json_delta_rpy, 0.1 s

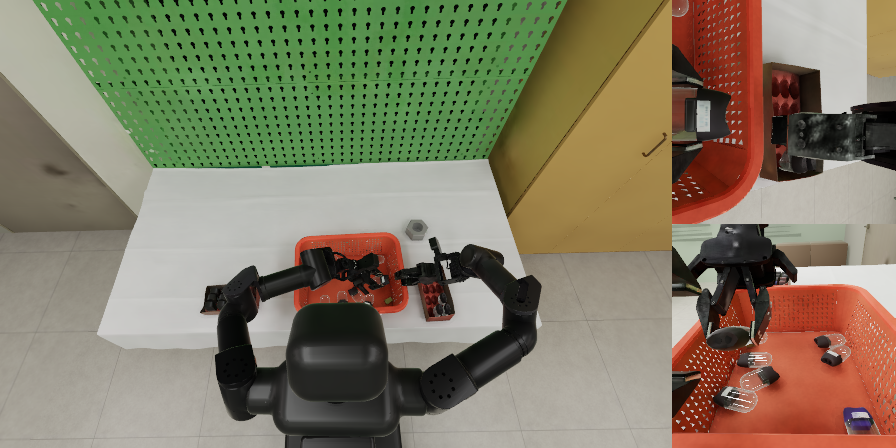R 410 -223 204, -2 86 -51, 1 -51 -86, 54. L 421 -150 163, 3 -75 -66, -100 -4 -1, 40. Camera -89 -21 1403, 53 3 -85, 1 -100 -2

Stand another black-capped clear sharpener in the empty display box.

{"right": {"position": {"x": -0.3, "y": 3.1, "z": -1.9}}, "left": {"position": {"x": -0.9, "y": -1.6, "z": 2.0}, "rotation": {"roll": -0.4, "pitch": 0.2, "yaw": -0.2}, "grip": 0.00}}
